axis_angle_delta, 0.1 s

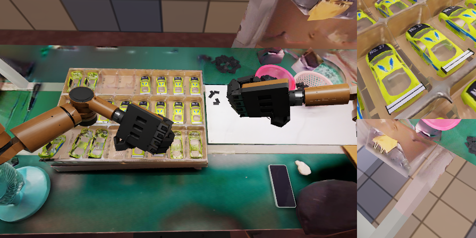R 538 -251 253, 86 -34 -38, -38 -92 -3, 73, tips -96 -70 152, -119 -144 154, -95 -164 153, -37 -90 44, -19 -109 35. L 399 103 115, 36 -19 -91, 2 -98 22, 52, tips -96 74 149, -104 126 153, -80 145 151, -37 90 43, -19 109 35. Camera 180 44 776, 41 -4 -91, -3 -100 3

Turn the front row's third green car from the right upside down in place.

right position: 0.0 0.0 0.0; gripper: 7.2; thumb: 0.1 0.0 0.0; index: 0.0 0.0 0.0; middle: 0.0 0.0 0.0; ring: 0.0 0.0 0.0; little: 0.0 0.0 0.0
left position: 0.0 0.0 -0.2; rotation: 0.05 -0.05 1.00 0.4; gripper: 5.1; thumb: 0.0 0.0 0.0; middle: 0.0 0.0 0.0; ring: 0.0 0.0 0.0; little: 0.0 0.0 0.0
